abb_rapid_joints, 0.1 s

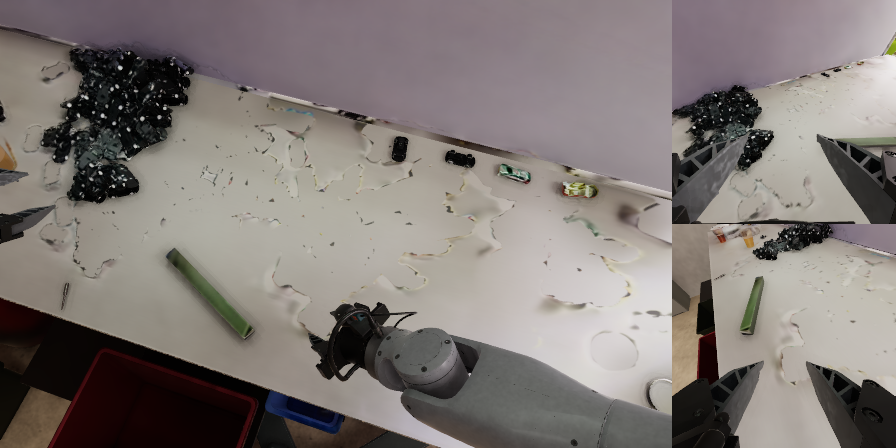R joints -11 -46 -36 -111 79 7 -8, 328 25 71, 24 67 -70, 89 -45 -12, 50. L joints 152 -23 -139 -82 -54 4 -50, 360 515 197, 75 -37 -55, -45 -89 -1, 83. Camera 156 -51 848, 41 13 -90, 30 -95 0
T_ROB_R: MoveAbsJ [-10.9,-46.0,-35.9,-111.1,78.7,6.5,-8.0], vmax, fine, tool0;
T_ROB_R: g_MoveTo 49.9;
T_ROB_L: MoveAbsJ [151.6,-23.5,-138.8,-81.8,-54.2,4.3,-50.5], vmax, fine, tool0;
T_ROB_L: g_MoveTo 82.6;

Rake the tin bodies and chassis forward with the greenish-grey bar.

T_ROB_R: MoveAbsJ [-16.6,-57.3,-32.9,-109.4,78.9,5.8,-18.9], vmax, fine, tool0;
T_ROB_R: g_MoveTo 49.3;
